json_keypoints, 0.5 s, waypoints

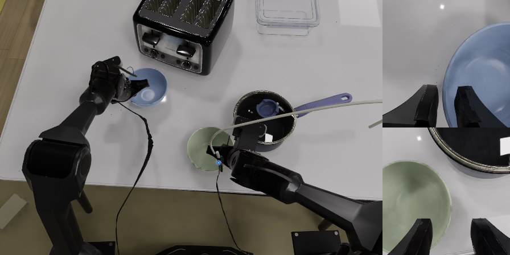R 261 -67 110, 43 1 -90, -25 -96 -13, 34. L 468 245 54, 40 -1 -92, 30 -94 14, 14. Camera -13 32 903, 40 2 -91, 2 -100 -1
{"right": {"points": [209.8, -68.2, 218.7, 268.2, -41.4, 113.8, 254.5, -93.1, 106.9]}, "left": {"points": [420.2, 246.2, 164.1, 473.1, 229.5, 56.3, 463.0, 261.2, 51.7]}}

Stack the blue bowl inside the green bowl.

{"right": {"points": [219.5, -113.0, 249.0, 275.2, -86.4, 142.5, 262.1, -138.9, 136.4]}, "left": {"points": [420.6, 245.0, 179.3, 472.9, 233.8, 71.5, 466.9, 252.6, 68.5]}}
